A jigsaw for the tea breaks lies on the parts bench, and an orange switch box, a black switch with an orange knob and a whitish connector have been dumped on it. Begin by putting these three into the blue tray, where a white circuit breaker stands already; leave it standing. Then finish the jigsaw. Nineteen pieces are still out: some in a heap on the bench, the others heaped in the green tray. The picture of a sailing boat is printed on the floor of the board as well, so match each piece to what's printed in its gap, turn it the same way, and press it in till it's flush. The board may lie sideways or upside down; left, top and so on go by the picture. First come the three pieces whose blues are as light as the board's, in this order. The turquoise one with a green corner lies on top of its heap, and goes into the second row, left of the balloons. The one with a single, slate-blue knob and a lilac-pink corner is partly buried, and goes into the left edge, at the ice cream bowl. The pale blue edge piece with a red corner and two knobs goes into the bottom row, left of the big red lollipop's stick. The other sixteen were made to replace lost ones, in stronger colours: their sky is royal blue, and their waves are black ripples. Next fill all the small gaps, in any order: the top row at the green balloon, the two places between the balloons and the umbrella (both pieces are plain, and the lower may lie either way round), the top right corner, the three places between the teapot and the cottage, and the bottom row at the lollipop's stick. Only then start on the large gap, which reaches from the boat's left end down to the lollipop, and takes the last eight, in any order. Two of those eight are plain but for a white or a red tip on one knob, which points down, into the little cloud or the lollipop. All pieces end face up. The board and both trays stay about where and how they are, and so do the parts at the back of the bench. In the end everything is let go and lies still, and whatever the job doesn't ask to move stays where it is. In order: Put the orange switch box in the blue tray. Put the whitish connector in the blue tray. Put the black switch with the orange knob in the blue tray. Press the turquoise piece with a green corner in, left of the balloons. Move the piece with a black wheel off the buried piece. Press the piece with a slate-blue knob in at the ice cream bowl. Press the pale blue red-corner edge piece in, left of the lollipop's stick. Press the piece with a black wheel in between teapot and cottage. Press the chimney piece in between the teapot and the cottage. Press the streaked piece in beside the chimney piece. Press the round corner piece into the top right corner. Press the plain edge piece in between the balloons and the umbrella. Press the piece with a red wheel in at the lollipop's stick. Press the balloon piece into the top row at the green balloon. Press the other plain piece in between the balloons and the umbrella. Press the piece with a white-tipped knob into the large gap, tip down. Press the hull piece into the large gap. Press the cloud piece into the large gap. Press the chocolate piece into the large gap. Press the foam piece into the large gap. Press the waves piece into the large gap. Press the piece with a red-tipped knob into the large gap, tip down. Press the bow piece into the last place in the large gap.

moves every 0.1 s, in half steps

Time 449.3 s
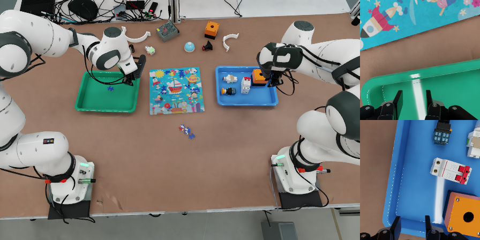C565 R601734407500600500482500598036e599602307 L423754424500600500478500402035e365612352

L351508481500530500500
L367516482500528500500
L379522485500526502500
L396524487502522502500
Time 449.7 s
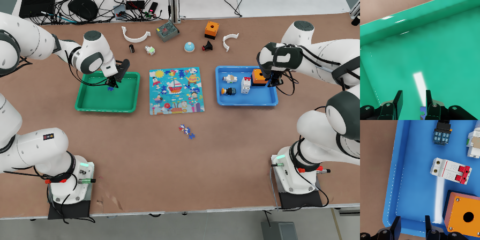C565 R601734407500600500482500598036e599602307 L400760423501600499465500407035e357611350

L412526490502520504500
L434526491502518504500
L452528494502516502500
L472524495500512500500
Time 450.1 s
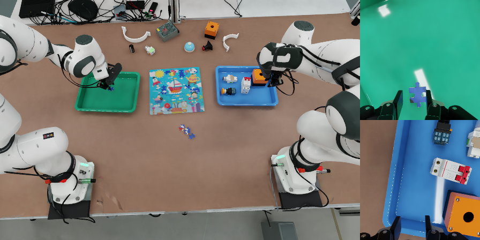C565 R601734407500600500482500598036e599602307 L390764423500600500459500409035e354612351

L482522495500510500500
L488512495500508502500
L492502498502508502500
L494496500502506502500
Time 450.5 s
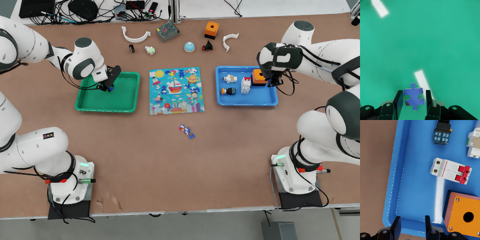C565 R601734407500600500482500598036e599602307 L389767422501600499458500409035e353614353

L494492502502506502500
L494492500502506502500
L494492500502506502500
L494492500
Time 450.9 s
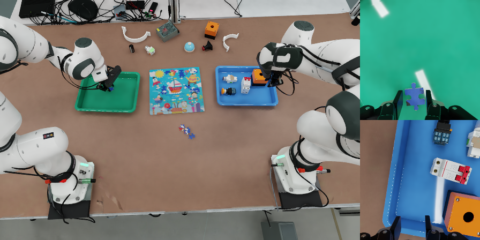C565 R601734407500600500482500598036e599602307 L389767423501600500456500410035e353614353

L494492500
L494492500
L494492498
L496492498
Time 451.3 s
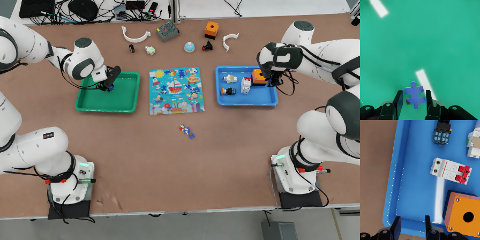C565 R601734407500600500482500598036e599602307 L388767423501600500455500411035e352614353

L498492498
L498494496
L498496496
L498498494
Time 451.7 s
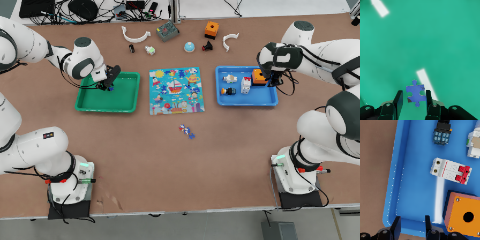C565 R601734407500600500482500598036e599602307 L388766423501600500455501411035e352613353

L498500494
L498500496
hold
hold
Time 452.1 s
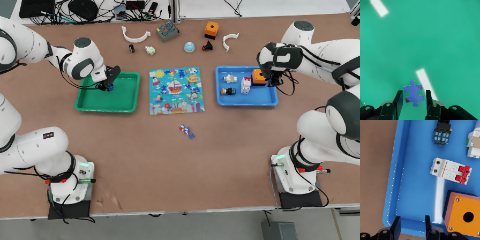C565 R601734407500600500482500598036e599602307 L388766422500600500455500411035e352613352

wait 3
L498500502498492500500
L494500504498486500500
L490500506498480500500
L490500508498476500500
L492500508498480500500
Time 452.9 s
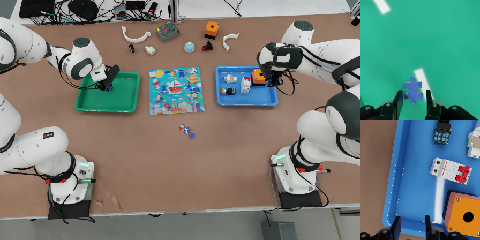C565 R601734407500600500482500598036e599602307 L386766423500600500461500408035e352613352

L496500506498486500500
L498500506498490500500
L500500506498492500500
L500500506498494500500
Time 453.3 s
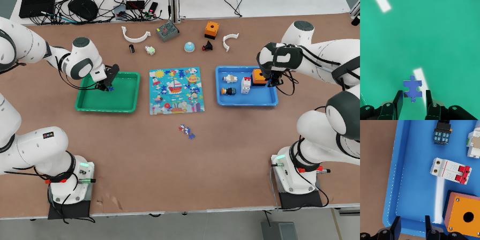C565 R601734407500600500482500598036e599602307 L386766423500600500464500407035e352613352

L500500506498494500500
L502500506
L504500506
L506500504
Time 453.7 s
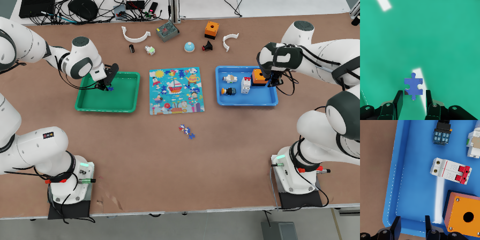C565 R601734407500600500482500598036e599602307 L385766423500600500466500406035e352613352

L506500502
L504502500
hold
hold
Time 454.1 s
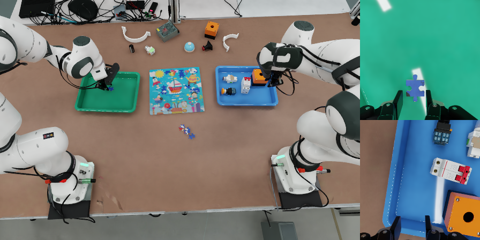C565 R601734407500600500482500598036e599602307 L386766424500600499466500406035e353613352

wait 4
L504504498
L506504498
L506506498
L508508498
L506510498
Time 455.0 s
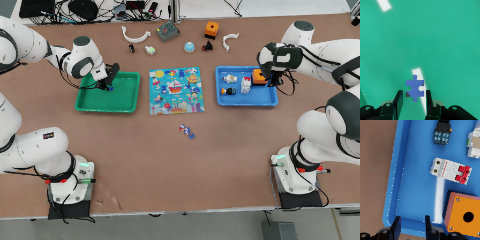C565 R601734407500600500482500598036e599602307 L386766424500600499466499406035e353613353

L506512500
L504514500
L504516500
L504516500
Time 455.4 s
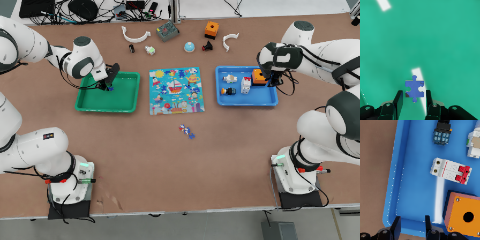C565 R601734407500600500482500598036e599602307 L386766423500600499466499406035e353613353

L504518500
L504516500
L504516500
L506516502
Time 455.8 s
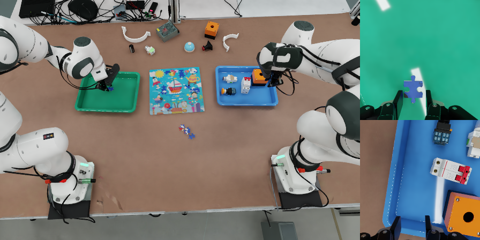C565 R601734407500600500482500598036e599602307 L386767423500600499466499406035e353614353

L506516502
L506514502
L506514502
L506514504
L506514504
L506512504
L504510506
L502506506
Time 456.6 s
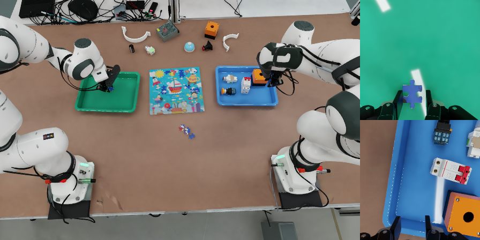C565 R601734407500600500482500598036e599602307 L387769423500600499466499406035e353614354

L500502506
hold
hold
hold
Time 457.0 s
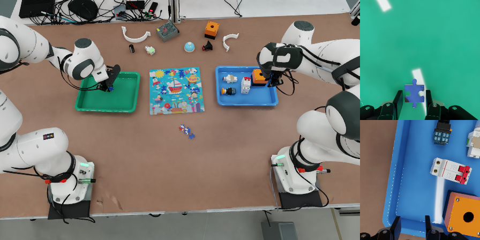C565 R601734407500600500482500598036e599602307 L387769423500600499466500406035e353615355

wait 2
L498500500
hold
L498500500500500500482
L498498500500500500482
L498496498500500500483
